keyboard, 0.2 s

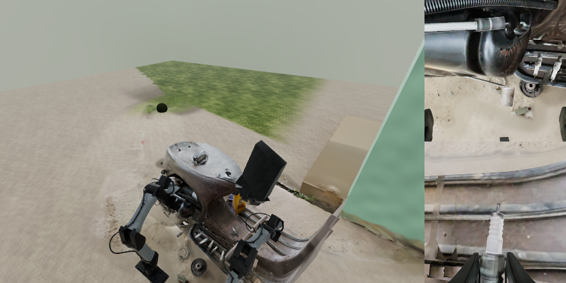R 396 1158 783, 41 78 47, 73 4 -69, 22. L -247 963 859, 28 88 39, 82 -1 -57, 98. Camera 1273, 0 51 86, 100 0 0

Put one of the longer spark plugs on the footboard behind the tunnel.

R> d28 f32 w14 e1 x15
